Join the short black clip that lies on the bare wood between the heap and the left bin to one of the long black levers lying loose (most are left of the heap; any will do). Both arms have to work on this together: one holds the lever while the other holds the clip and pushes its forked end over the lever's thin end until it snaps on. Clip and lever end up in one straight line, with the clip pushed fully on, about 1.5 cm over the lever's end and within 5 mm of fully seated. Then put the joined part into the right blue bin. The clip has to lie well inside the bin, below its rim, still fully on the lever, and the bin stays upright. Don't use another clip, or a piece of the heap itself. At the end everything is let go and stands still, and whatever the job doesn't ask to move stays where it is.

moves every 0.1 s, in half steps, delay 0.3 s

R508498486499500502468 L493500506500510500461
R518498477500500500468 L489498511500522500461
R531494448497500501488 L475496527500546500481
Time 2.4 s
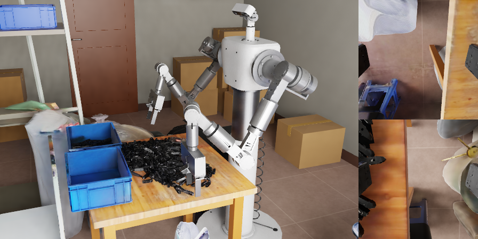C519 R453698795474596489466501594094e511683831 L516697592503600502467499594094e569669604

R544488420496500505500 L464496538498564499500
R554486405495498507500 L460496542497572501500
R557486398495498507500e516506437 L457496545499576502500
R557488398495500507500e516504436 L456496547500576500500
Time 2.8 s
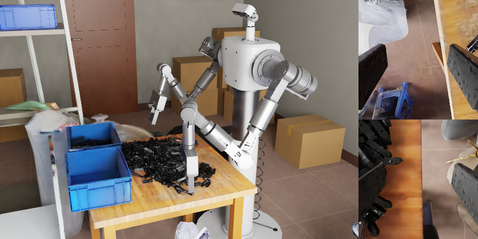C519 R457697785472595487467503594064e512684825 L512697597503600501492499600057e567667603

R555488397495498507500 L456496547498578499500
R556490395495498507500 L457496545498578499500e469460475
R558492396495498507500e525498437 L457496545500576500500
R557498398496498505500 L456494547500576500500
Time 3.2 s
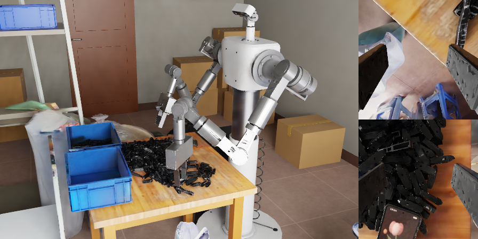C519 R468694765467593483466506594063e516685812 L503697606502600500542499591056e562663600

R555504397498500506500 L456496547500576500500
R558506396497500507500 L456496547500576500500
R560506395496498505500 L456496547500576500500
R558508396496498505500 L456496547500578500500
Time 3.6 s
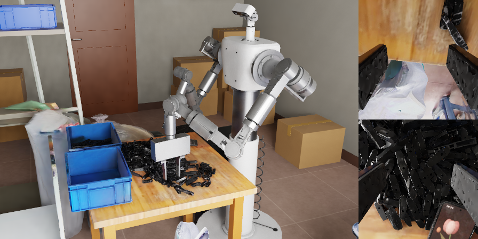C519 R481691739462590478465509593063e523684796 L492696618502600498590499544056e554653597

R555506397495500507500 L456496547500576500500
R557506398498500506500e519482452 L456496547500576500500
R557508398498498506500e509478450 L456494547502576501500
R552506398497498507500 L456496547503576499500
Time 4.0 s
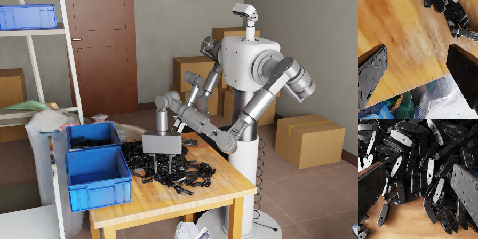C519 R493691715458587474465511593063e533683783 L482696629500600498599500485056e546644598

R555506397495498507500 L456496547501576498500e465474551
R554510401496500505500 L456504547500574500500e469482559
R552516404498500506500e387434437 L457516550502574501500
R536538430500498506500 L469536535500554500500
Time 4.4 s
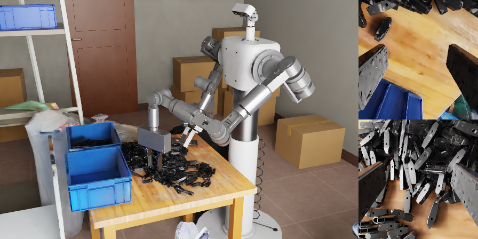C519 R504693694455584471465513593063e538679773 L473696638500600499577500437056e539636603

R510556459503496510500 L479552522500534500500
R499566485e489502506 L492558510500516500500e505528532
R495566502 L502556501e513538527
R497550507 L504542500
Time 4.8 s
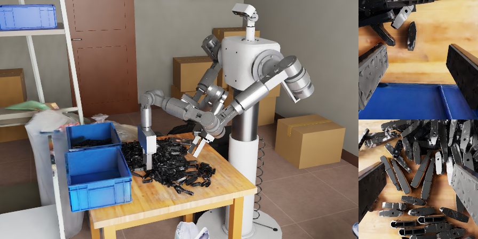C519 R516698672452581467463516592063e524668761 L463701649499600500533501405056e533632615

R496532509e539530522 L503526499
R495518509e534524517 L501512496
R498512510 L501502496
R497506507
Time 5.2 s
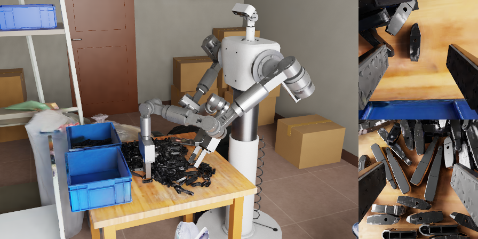C519 R517709670451581467462515591063e524669763 L462711650499600500529501404056e534637619

R495506507
R495506509
R498502506
hold
hold
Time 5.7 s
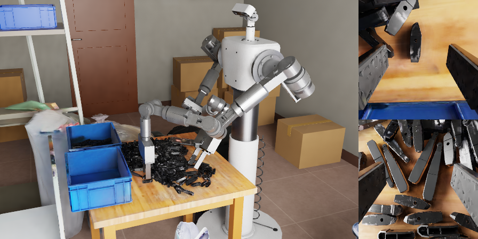C519 R517710671451581467462515592063e528672764 L462712650499600501529501404056e534637619

R500510506502500501462 L500502500500502500469
R502518511506500502462 L500504500500502500469
R504524512506500500482e536518512 L500510500500504500489
R504530512506498500500e547524516 L499518502
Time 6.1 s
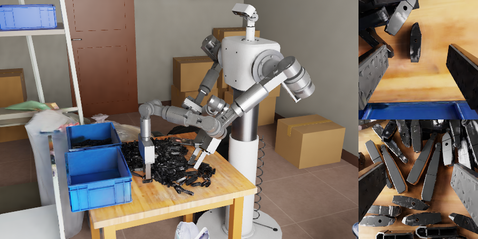C519 R517711671451581467463514592063e528672765 L462712650499600500529501404056e534637619

R505532508 L499522502500504500500e502510518
R504528501 L499524502500506500500e503512520
R499516502e530512512 L501524503
R499508504e536514512 L500522500
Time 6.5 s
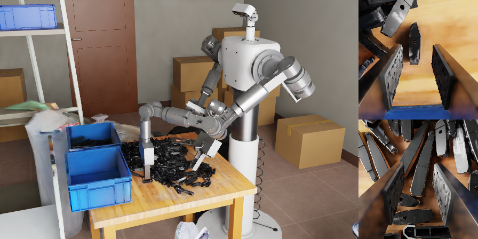C519 R517716674450582471462510592027e534675767 L462715649499600500526501403027e535638620

R496506511504502501500 L500518500
R493502519507500503500 L500514500
R491500518 L500510500
R492500516e519512516 L500508500
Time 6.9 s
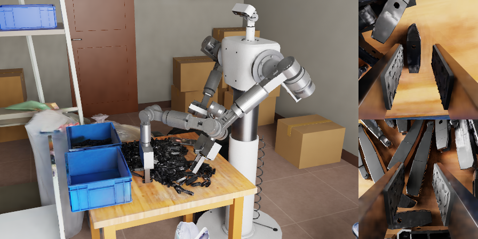C519 R517720674450582471462509592026e539677769 L462719649499600500524500403026e535640622

R493500506e527508508 L500506500
R499504497 L500506500
R494502489
R488504487
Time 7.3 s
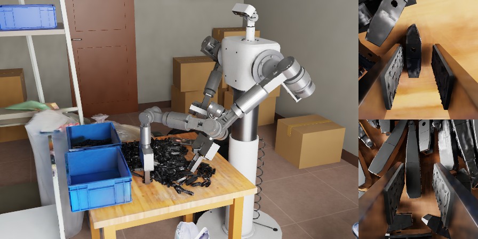C519 R514720678449582474462505592026e540678771 L462721649499600500524501403026e536641622

R492502493
Re511502500
Re513502501
hold
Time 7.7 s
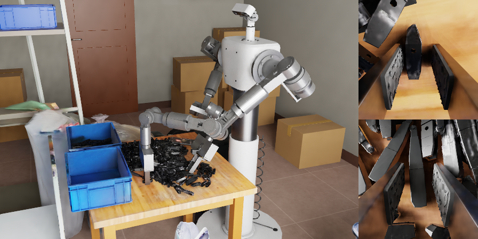C519 R513721676449582474462506592026e541678770 L462722649499600500524501403026e536641622

hold
hold
R502502501505490504500 L499502502
R503504499510480506500
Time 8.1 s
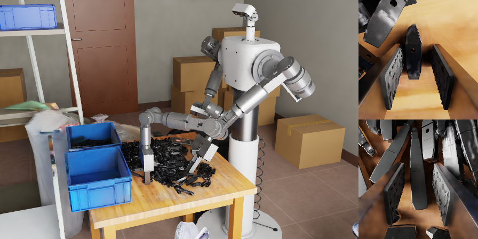C519 R512721676449582474462506592026e542678770 L462722649499600500524501403026e536641623

R501504498507486503474 L499502502500500500474
R498502499502498501474 L500502500498500499474
R501500498500500500488e519502501 L499500502500500500488
R501500498500500500488e520504504 L499500502500500500488
R502502501500500500488 L500500500500500500489
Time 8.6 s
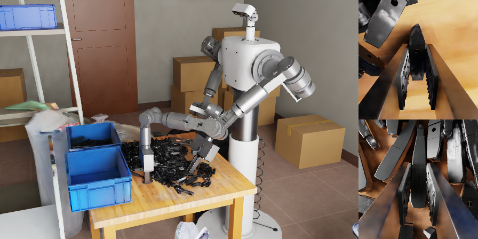C519 R513721676449582473454501589013e540678770 L462722650499600500524501403013e536641623

hold
R499490504 L500486500
R498482506 L499472502
R498462512 L501450492500476500490
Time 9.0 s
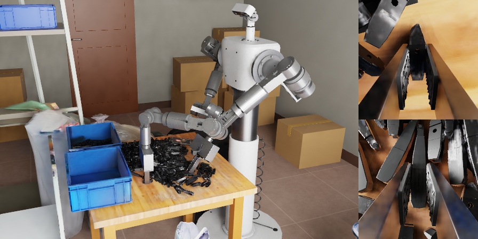C519 R513721675449582473454500589013e542678770 L462722650499600500524500403012e535640623

R495444518 L502430484500454500490
R495436519 L502446473500428500490
R495434519 L502470467500406500490
R480440503500490500490 L503482465500402500490
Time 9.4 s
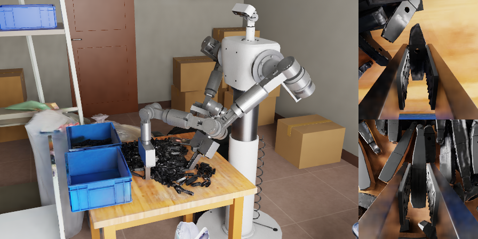C519 R513715677449582473453500588013e541678770 L463715650500600500536500407012e535640622

R466446487500480500490 L503486465500402500490
R454470463497470501490 L503486465501402498490
R446496445497462501490e418486511 L503488465500402500490e505502487
R444506444497462501490e411480513 L502488467499402502490e508508484
